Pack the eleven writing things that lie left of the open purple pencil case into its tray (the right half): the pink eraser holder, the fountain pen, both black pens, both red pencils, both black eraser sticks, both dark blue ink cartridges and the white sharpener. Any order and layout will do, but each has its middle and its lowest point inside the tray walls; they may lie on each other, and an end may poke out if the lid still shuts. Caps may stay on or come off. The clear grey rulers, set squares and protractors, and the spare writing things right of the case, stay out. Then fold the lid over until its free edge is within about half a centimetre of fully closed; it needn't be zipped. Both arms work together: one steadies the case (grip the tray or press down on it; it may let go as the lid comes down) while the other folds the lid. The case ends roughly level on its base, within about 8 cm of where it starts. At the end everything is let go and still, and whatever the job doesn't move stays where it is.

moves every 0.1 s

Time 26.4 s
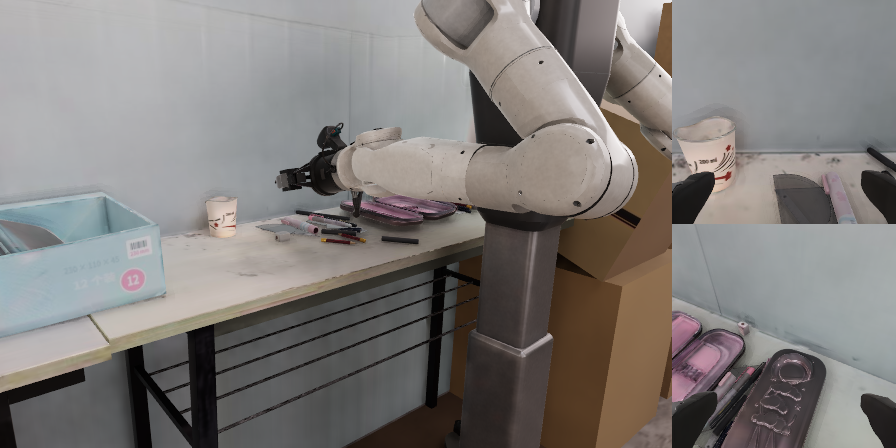C516 R606523592424558530539502592083e672522507 L481552503441526577579499561083e570529394

R496504497500498498500 L501499504497500497500
R493508495500496496500 L502498508493499494500
R491510493499494495500e513483502 L502492512492499493500
R490510493499494495500e515480502 L503491512491499492500
R493510493499496495500 L503491511493499494500
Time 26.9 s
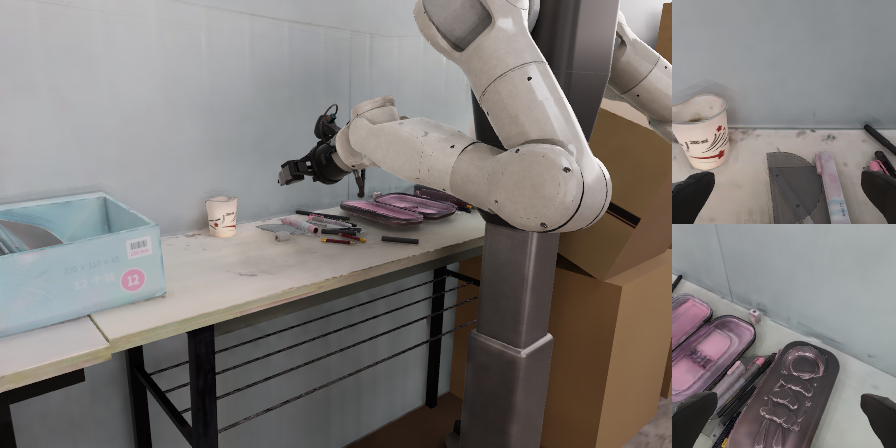C516 R602526589426563525532500595083e676517508 L482552506444544570578498563083e566534401

R492509493499496496500 L504491510494499495500
R491510493499495495500 L505494508493499494500
R490511493500494495500e510485507 L505492508494499494500
R493508495500496497500e509485504 L503493506496499496500
R494509494499496496500 L503495507496499496500
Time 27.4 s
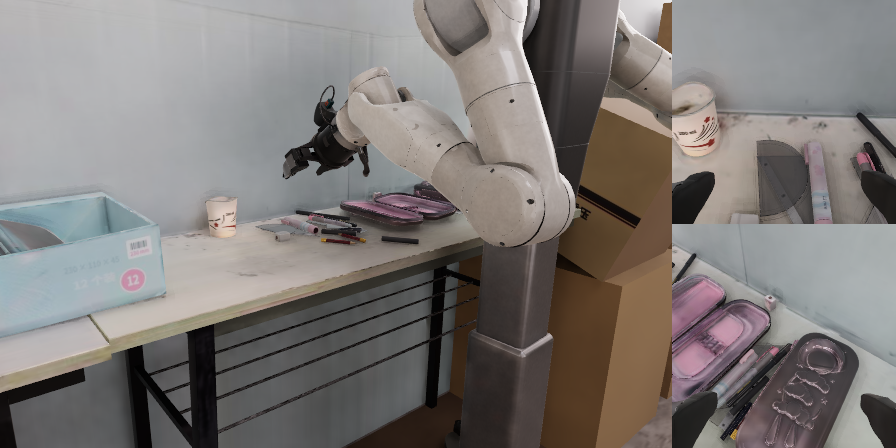C516 R598530587429568519524499597083e679512510 L484549510448557564576497565083e560541410

R496506496499497497500 L502498505495500496500e427496478
R498503498 L501499502495501498500e443494484
L500500500497501500500e472496492
hold
hold
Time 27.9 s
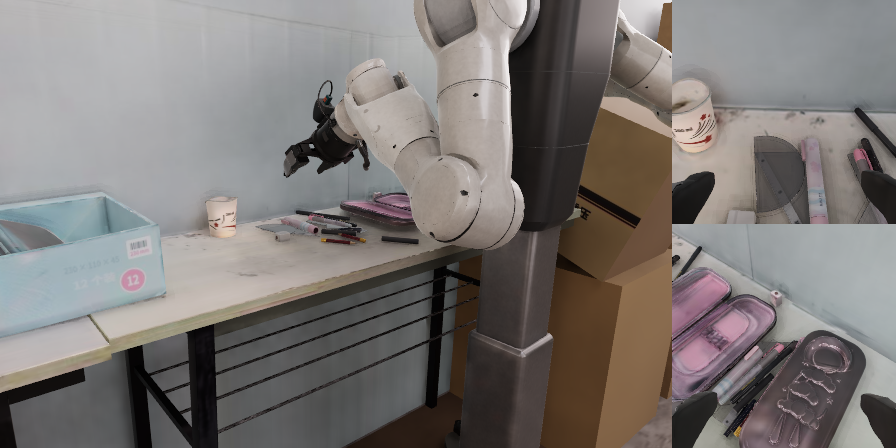C516 R597531586430569517522499597083e679511512 L484549511450560562576498565083e541540405

hold
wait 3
R496504497500498498500 L502499505497499497500
R493508495500496496500 L504497509494499494500
R493506495500496497500 L501494509496500498500e461499514
R494505495500496497500 L503494507495499498500
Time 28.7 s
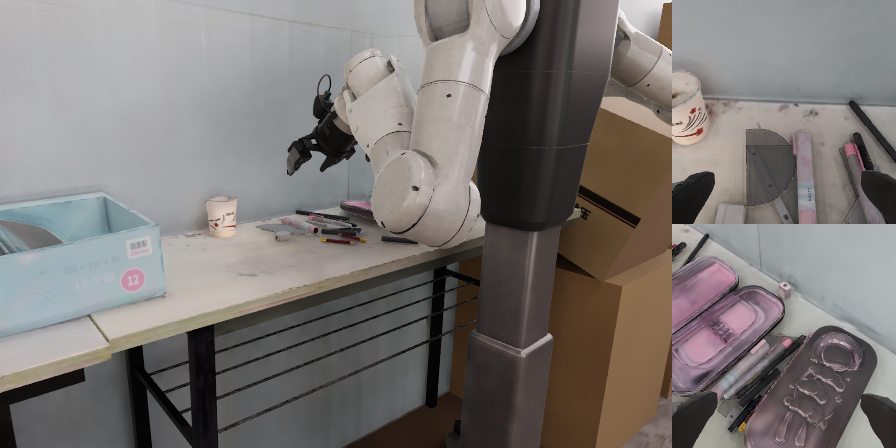C516 R595534584432572514518498598083e680509514 L486549513453568557575497566083e526538409

R493507495500496497500 L509495507492499494500
R491508494500495497500 L508490510493499494500e399452513
R493506495500496497500e504490508 L505492508495499496500e384424499
R493506495500496497500e505488510 L498495496491497498500e400410505
R492508493499495496500 L500492497492498497500
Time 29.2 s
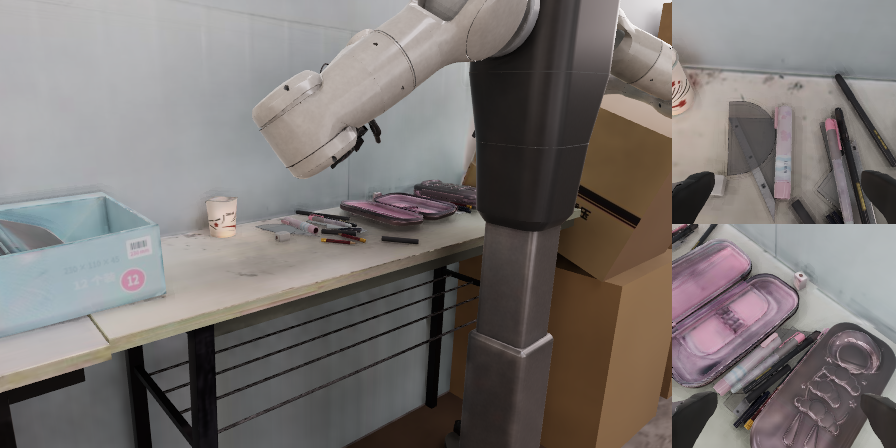C516 R592537582436576509511498599083e681506519 L492547516461580546574496568083e490515417

R490509492499494495500 L504490500493499496500
R491508494500495496500 L505492501494500496500
R492508494500495496500 L505492500494499496500
R491509493499495496500 L507493499493499495500e485462518
R491509493499495496500 L505491500494499496500
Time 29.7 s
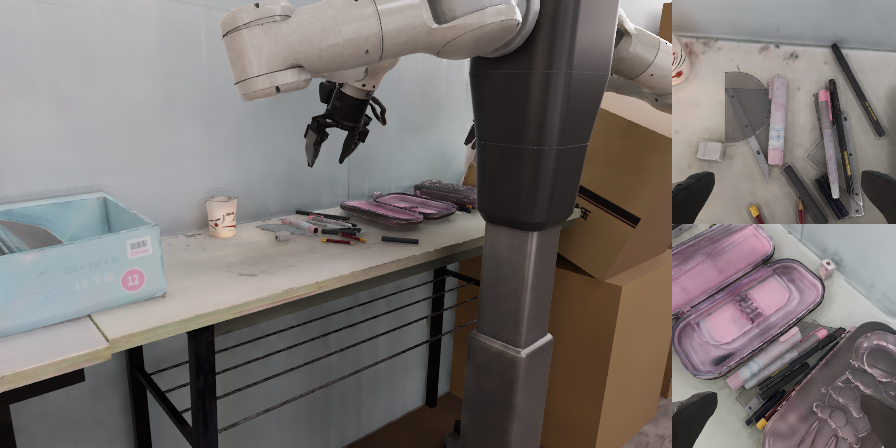C516 R587542579442581502501498600083e682502526 L497544515470589535572497569083e478493426

R492508495500495496500e501488515 L505493500494499496500
R492506496500496497500e500487514 L507494498494499496500e494476513
R494507495500496497500 L506493498495499496500
R495506495500496497500 L506494499496500496500
R495505496500497498500 L505495498496499497500
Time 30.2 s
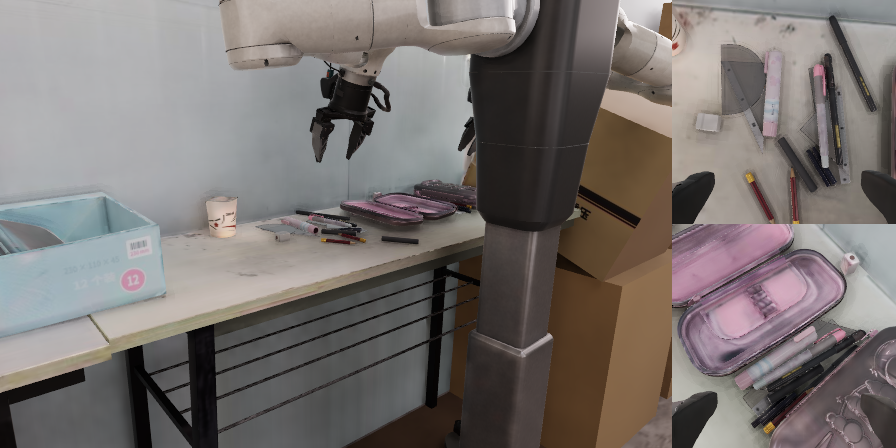C516 R584545577447585498494498600083e681498533 L501541514478594526571498570083e476485432

R495505497500498498500 L505495498496499498500e498481508
R495504497499498498500 L504496499496500498500
R496501498 L502496500
R497501499500498499500e500491507 L502497499498500499500
R496502499e500490508 L504497498498500498500e500480503
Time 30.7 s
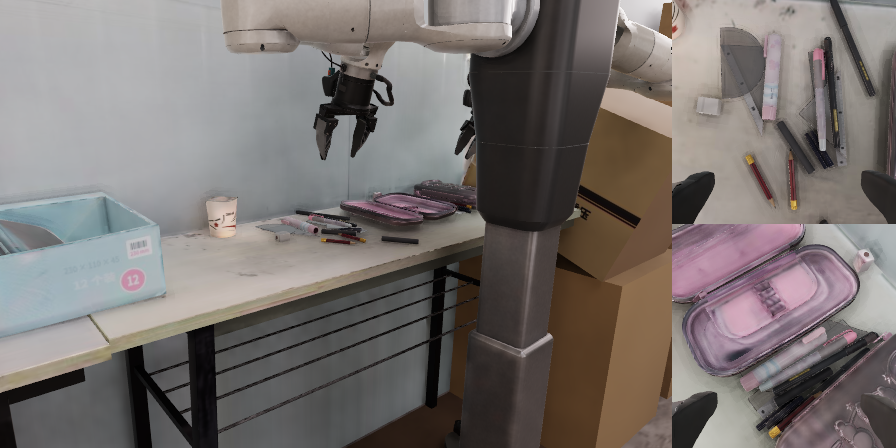C516 R582547575449586496491499600083e680495537 L503540513481596520571499571083e475480434

R497502499500498499500 L503497499498500498500e500476503
R498502499 L501495499498499499500
R498502498500498499500 L503497499
R497501498 L502497499499500499500
R498501499 L502497499e501483503
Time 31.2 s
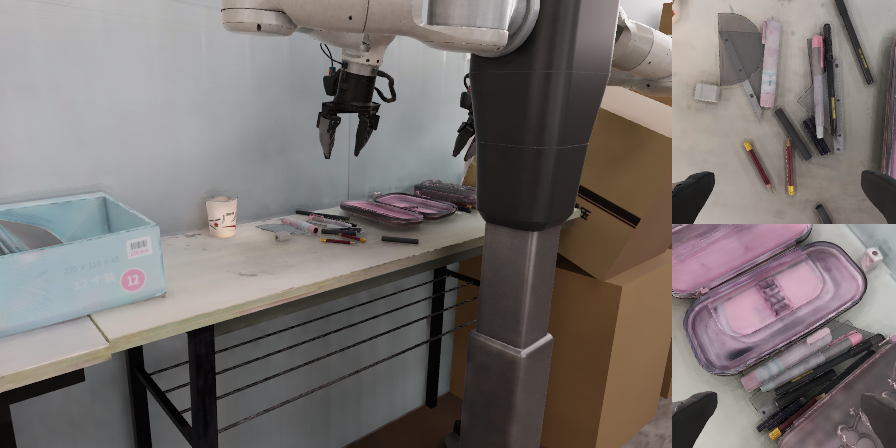C516 R581549575451587495488499599083e680493540 L505539512484597517570499571083e475473435

R498501499500499499500 L501497500499500500500e502480503
R497501499e499491506 L501497500498500500500
R497501499e500491505 L502498500
R499501499500499499500 L502498499499500499500
R498500499 L502497499e502487502
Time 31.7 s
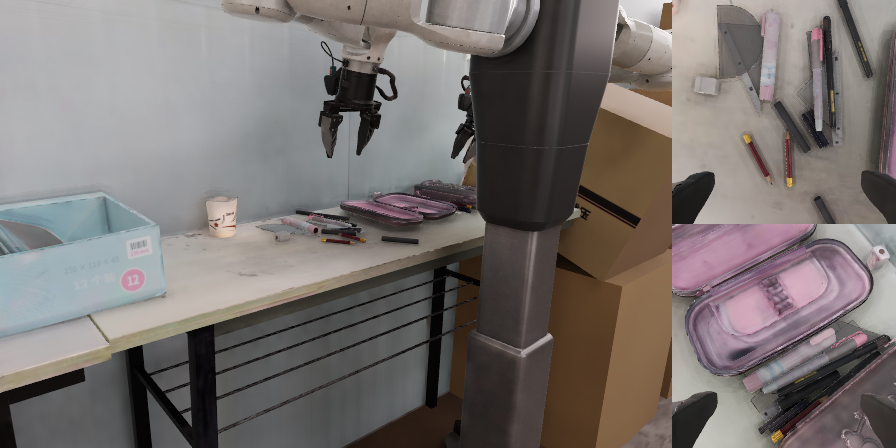C516 R580550574453588494487500599083e679490542 L506539511486598515570499572083e476469437

R498500499 L501497500499500499500e502485503
R498501499500499500500 L501497499498500499500
R498501498 L502498499
R498501499500499499500 L502498499
R498500499e499493505 L501498499499500500500
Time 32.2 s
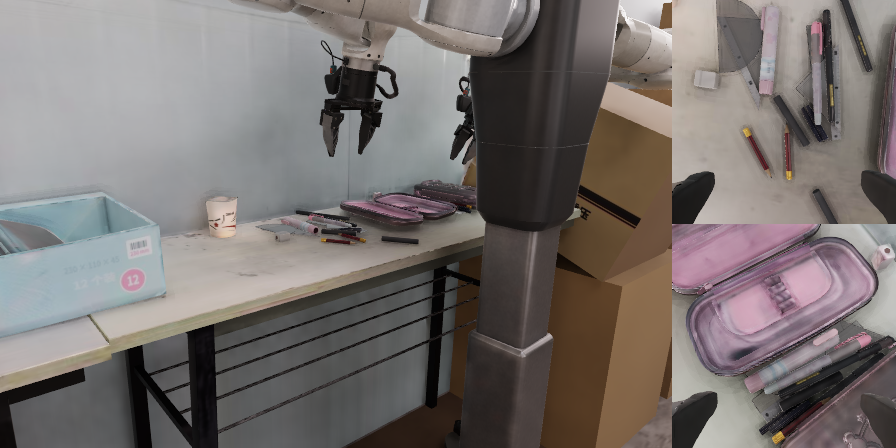C516 R579550574454588493486500599083e679490543 L507538511488598513570500572083e476465437

L501498500e502491502
L500498501e502492502
hold
hold
hold
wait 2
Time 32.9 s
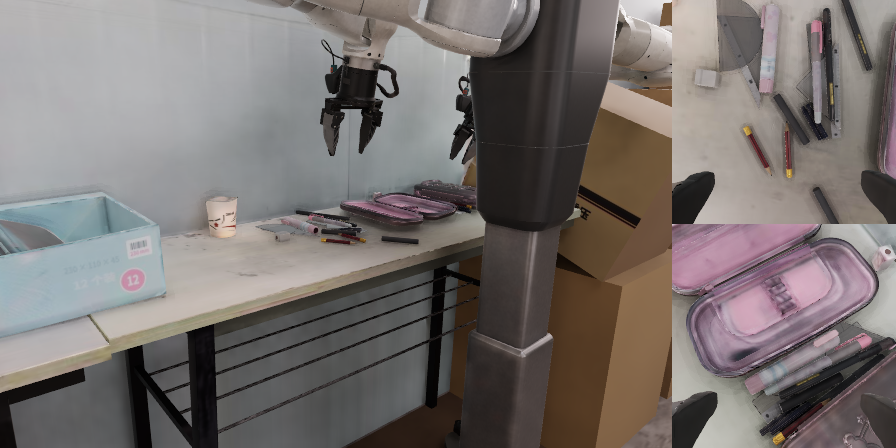C516 R579550573454589493485500599083e678488544 L507538511487598512570500572083e477464437

L490510499500501500460
L479521497501503501460
L484519496500502500468
L485519496500502500487
L478523497501503501500
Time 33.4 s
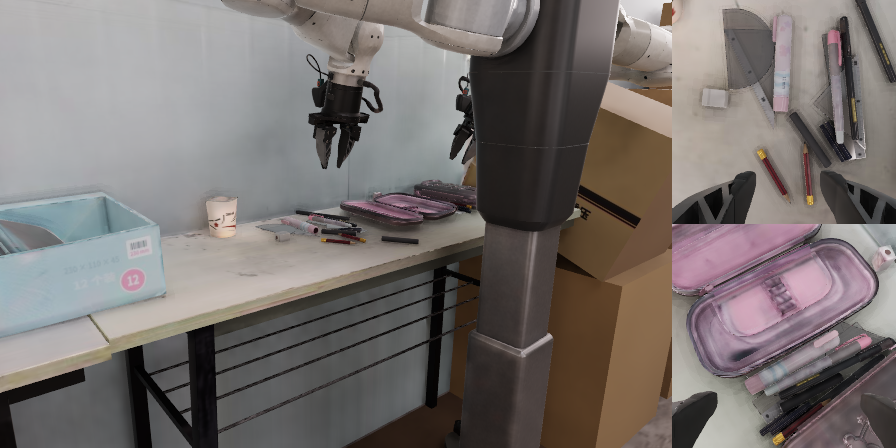C516 R579550573454589493485500599083e678488544 L498546510486598515573500568037e476468432

L479525495501502500500
L479524496501502501500
L478526495501503501500
L479524495
L479524494500502500500
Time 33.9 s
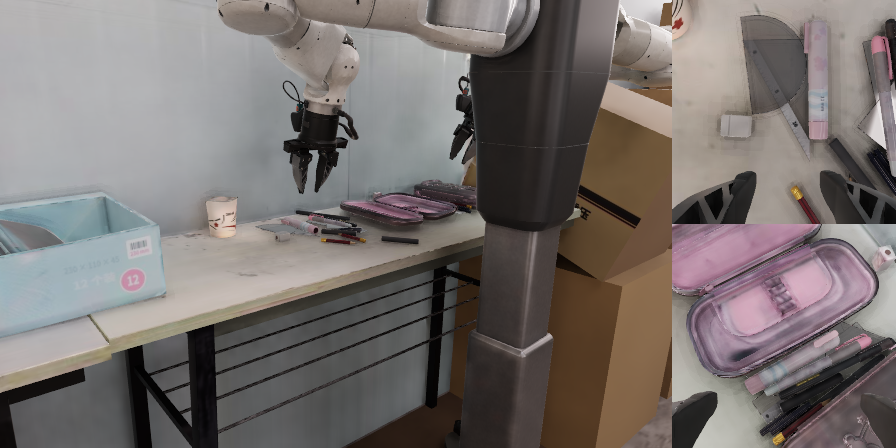C516 R579550573454589493485500599083e678488544 L487559508485597518576499565037e476473426

L478524496501503501500
L481522495
L488515496500501500500
L490512497
L491512497500501501500
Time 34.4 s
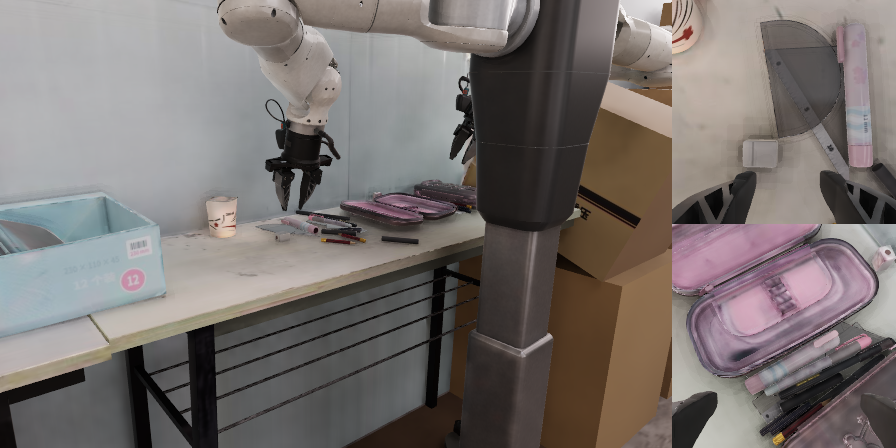C516 R579550573454589493485500599083e678488544 L479567507485597520578500563037e477476424

L491511497
L494509497500501500500
L494507498
L495507498
L495506498
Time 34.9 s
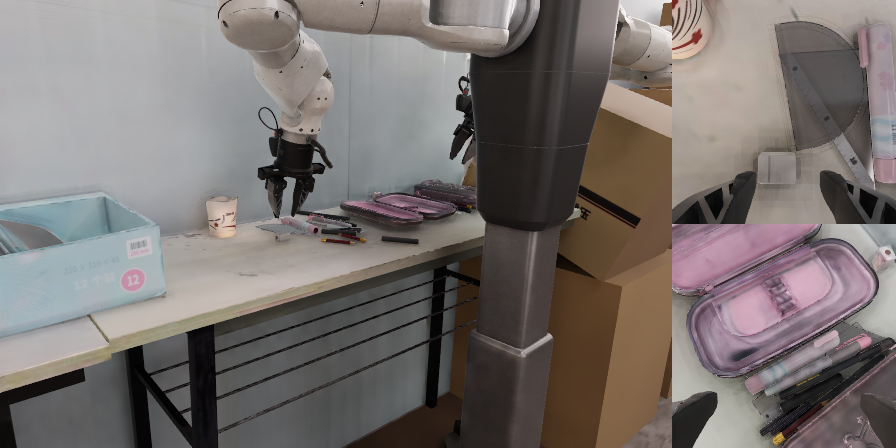C516 R579550573454589493485500599083e678488544 L475571507484597520578500562037e477477423

L496506498500502500500
L496506498
L498505497
L499503498
hold
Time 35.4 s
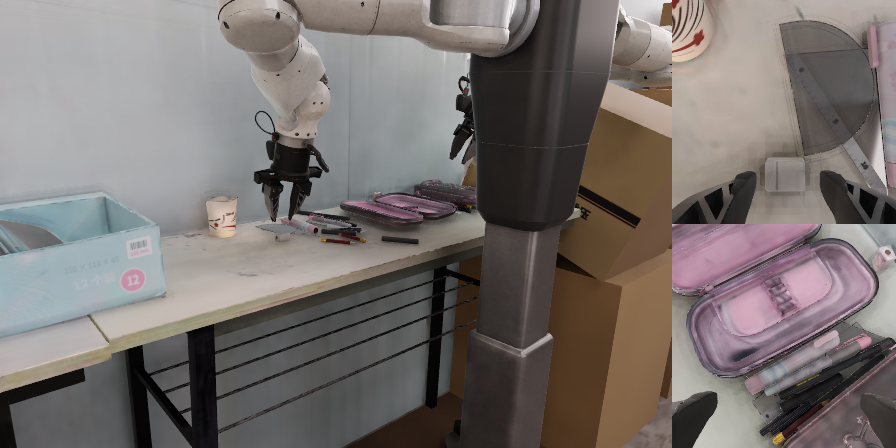C516 R579550573454589493485500599083e678488544 L474572506484597521579500561037e477478423

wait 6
L500503500
L500506499
L500507499500499500500
L500507500
L500504501
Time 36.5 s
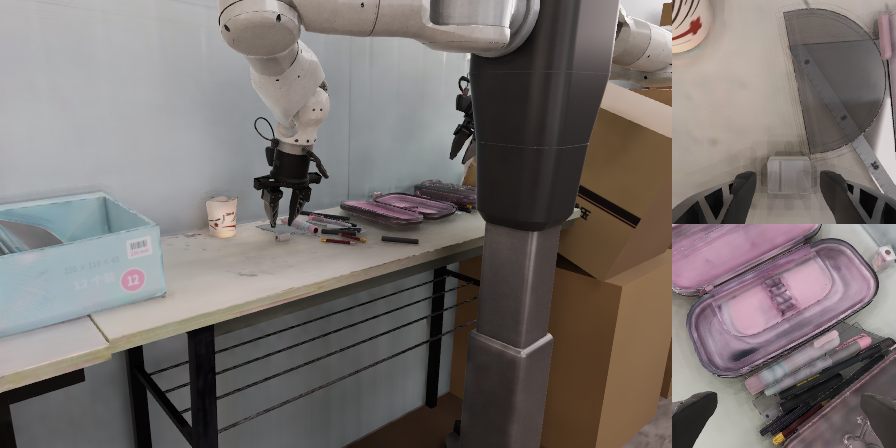C516 R579550573454589493485500599083e678488544 L474575506484597520579500561037e477479424

L500505501
L500506501
L501506500
L500506501
L500507501
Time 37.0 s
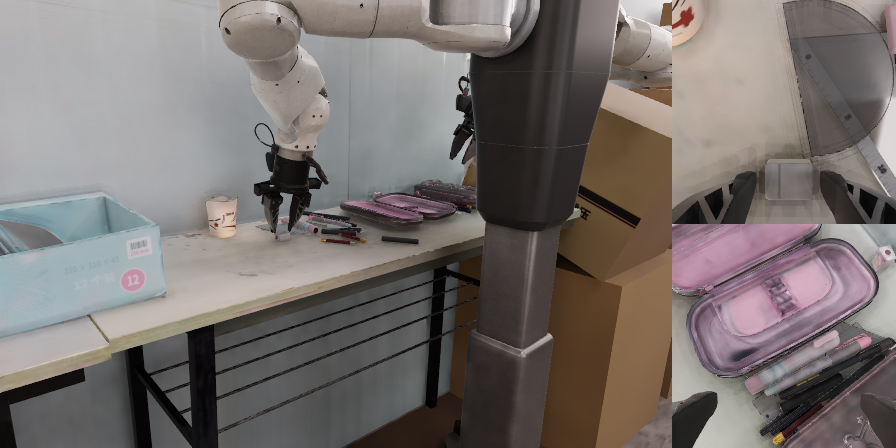C516 R579550573454589493485500599083e678488544 L474578506484597520579500561037e477480424

L500505501
L501504501
L500505501
L500505500
L500504501
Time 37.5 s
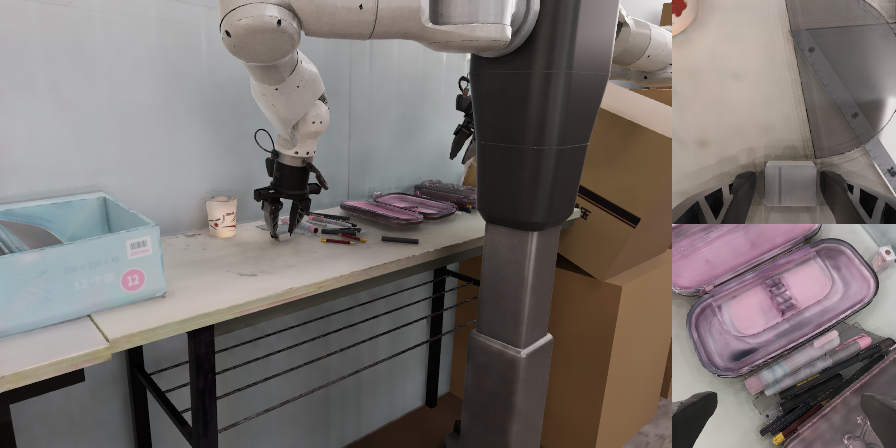C516 R579550573454589493485500599083e678488544 L474581506484597520579500561037e477481425

L501503501
L501503501
L500502501
L500502501
L500502501
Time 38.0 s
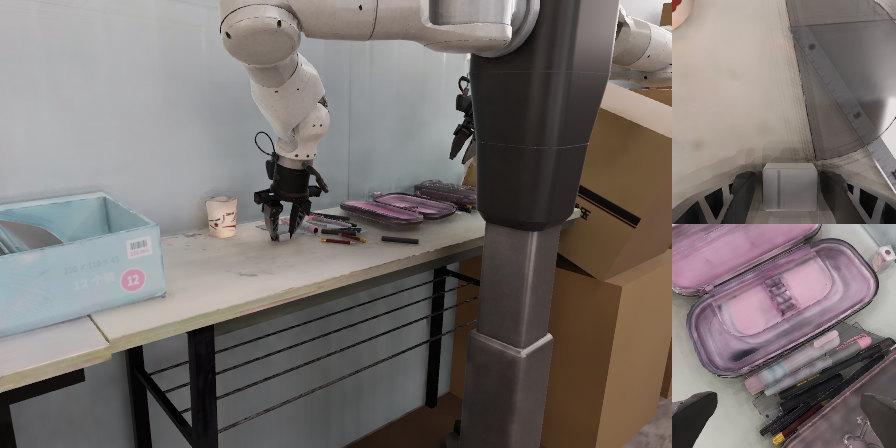C516 R579550573454589493485500599083e678488544 L474582506484597520579500561037e476481426

L500503501
L500503501
L500500500
L500500500
L500499500
L500498500
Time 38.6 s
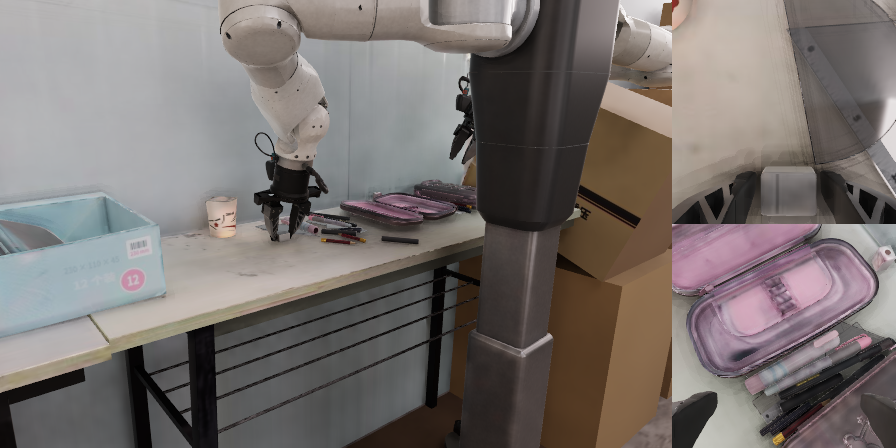C516 R579550573454589493485500599083e678488544 L474583506484597521579500561036e476482426

hold
hold
L500498501500500501483
L500498501500499501483
L500498501501499500491
